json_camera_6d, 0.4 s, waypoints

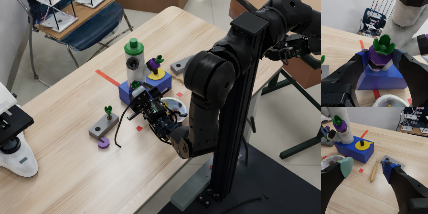R 188 -194 1403, -89 -5 45, 36 -69 63, 49. L -81 -67 1386, -51 -67 54, 79 -61 -1, 38. Camera 1126, 0 -67 -74
{"right": {"position": [0.188, -0.194, 1.403], "rotation": [-0.281, -0.722, -0.633, 0.355, -0.691, 0.630], "gripper": 0.049}, "left": {"position": [-0.081, -0.067, 1.386], "rotation": [-0.337, -0.424, -0.841, 0.794, -0.607, -0.012], "gripper": 0.038}}

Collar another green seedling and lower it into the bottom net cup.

{"right": {"position": [0.188, -0.194, 1.403], "rotation": [-0.281, -0.722, -0.633, 0.355, -0.691, 0.630], "gripper": 0.050}, "left": {"position": [-0.084, -0.064, 1.395], "rotation": [-0.331, -0.433, -0.838, 0.792, -0.610, 0.002], "gripper": 0.000}}
